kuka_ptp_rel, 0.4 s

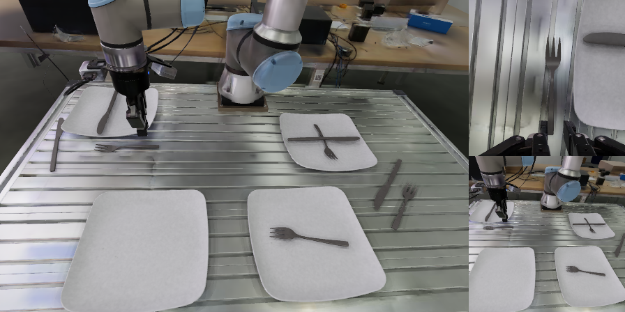R joints 19 -96 141 -136 -89 -165, 240 -269 64, 0 0 -100, -99 -10 0, 22. Camera 748 -104 483, -70 10 -71, 6 100 7

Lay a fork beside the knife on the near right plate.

PTP_REL {A1 0.25, A2 0.73, A3 0.24, A4 -1.02, A5 -0.06, A6 0.26}
GRIP(22.0)
